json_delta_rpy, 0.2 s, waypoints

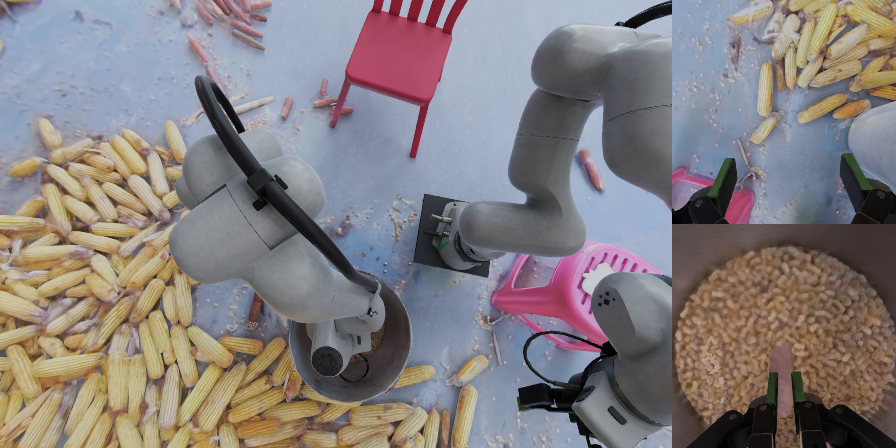R 309 12 96, -16 11 -98, 45 89 3, 16. L 348 386 503, 45 -1 -89, 0 -100 1, 91. Camera 212 -40 1145, -20 -4 -98, -21 98 0

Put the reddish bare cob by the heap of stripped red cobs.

{"right": {"position": {"x": -1.5, "y": 0.3, "z": -0.2}, "rotation": {"roll": -0.2, "pitch": 0.5, "yaw": -0.2}}}
